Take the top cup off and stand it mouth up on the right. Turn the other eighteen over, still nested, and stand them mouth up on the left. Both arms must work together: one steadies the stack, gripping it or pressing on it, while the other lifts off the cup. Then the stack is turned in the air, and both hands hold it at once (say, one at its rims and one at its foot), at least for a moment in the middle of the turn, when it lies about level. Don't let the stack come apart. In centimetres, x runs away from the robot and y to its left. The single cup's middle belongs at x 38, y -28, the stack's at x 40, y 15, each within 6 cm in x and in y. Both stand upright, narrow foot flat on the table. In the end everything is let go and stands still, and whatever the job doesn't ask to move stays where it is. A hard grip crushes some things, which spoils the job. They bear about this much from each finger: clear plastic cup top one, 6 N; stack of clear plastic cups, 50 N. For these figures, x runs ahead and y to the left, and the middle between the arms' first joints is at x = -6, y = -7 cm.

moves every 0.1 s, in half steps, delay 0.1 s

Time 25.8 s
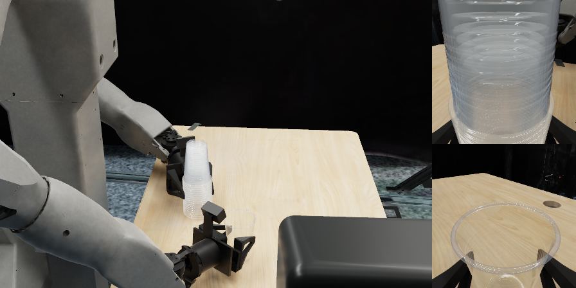C526 R516678501568509573573499432067e410596425 L493677540534508406406502466069e384630637

R500500500500500500528 L511478509506494477490
R496488494500500500518 L515464515510492469490
R491476491 L518456519509492465490
R480454482 L518458519509492467490
R475440468e463450463 L515460515506494471490
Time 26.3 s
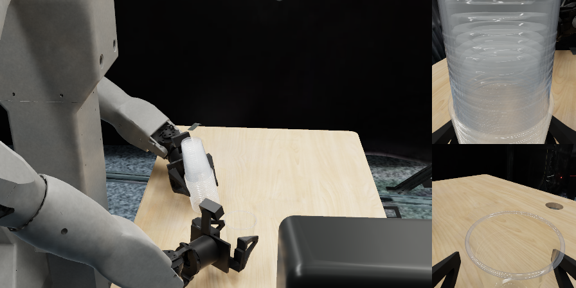C526 R514674502567509574574500433089e408593423 L496673544542509410411525461069e382629638

R471432462e459442459 L513462511506496473490
R460436475 L513464513508496473490
R451442490498500504500 L513464515508494473490
R455440496 L513466513506494475490
R457442510496500502500 L515464513510494471490
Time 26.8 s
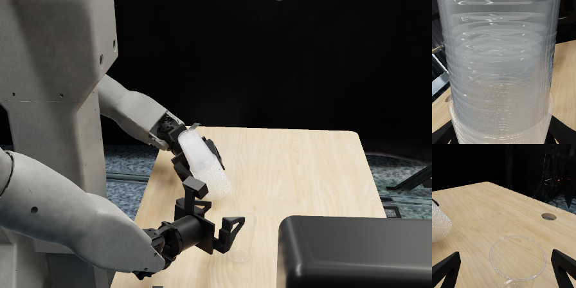C526 R505657498568510573573500432089e400580414 L501667548550508414423550460069e380628639

R452452524 L519460516513492465490
R453464538496500502500e475472488 L522458518515492465490
R459474541e478486496 L519462516515492467490
R460486547498502504500 L517464515517492466490
R458490554 L515466515517492466490
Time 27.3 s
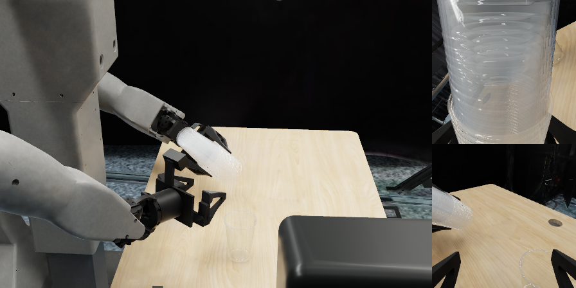C526 R496650506568513572573499431089e397573412 L506661553558506419443575465069e379628640

R468490553498500504500 L515468515518490468490
R474492554 L517470513518490468490
R477490560498502502500 L517470513520490468490
R479492562 L517470513520492470490
R479494564500500502500 L517470515520490470490
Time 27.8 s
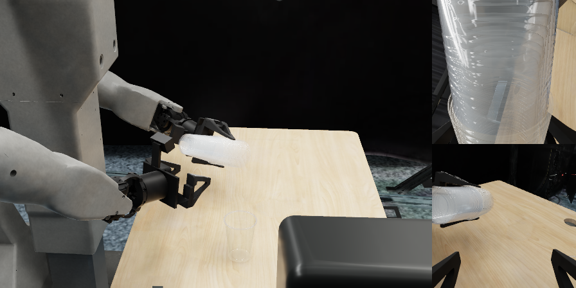C526 R489649519569517571572499430089e395577413 L511657557567504426470593478069e378627640

R487496561500500502500 L517472515522490470490
R493494563500502502500 L517474515524490472490
R497492564500502502500 L515472515524490472490
R509490563 L517468517520492476490
R521490561500500502500e499552534 L519464516515494483490
